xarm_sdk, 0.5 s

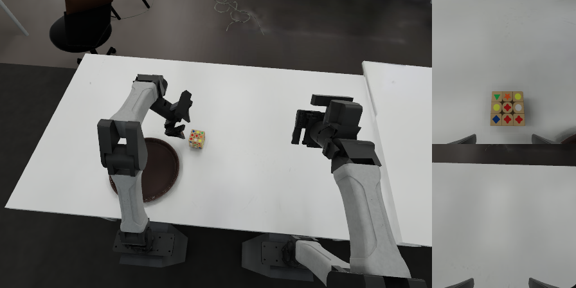R 336 -251 229, 74 -1 -67, 0 -100 1, 73. L 414 162 85, -7 -70 -71, -99 13 -3, 74. Camera -22 20 820, 46 2 -89, 8 -100 2
right.set_servo_cartesian([335.9, -250.6, 229.1, 179.1, -47.8, 0.8])
right.set_gripper_position(843)
left.set_servo_cartesian([414.4, 162.4, 84.6, -177.8, -44.9, -98.9])
left.set_gripper_position(850)

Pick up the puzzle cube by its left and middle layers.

right.set_servo_cartesian([335.8, -250.6, 229.0, 179.1, -47.7, 0.8])
left.set_servo_cartesian([409.4, 160.0, 76.5, -180.4, -45.1, -97.6])
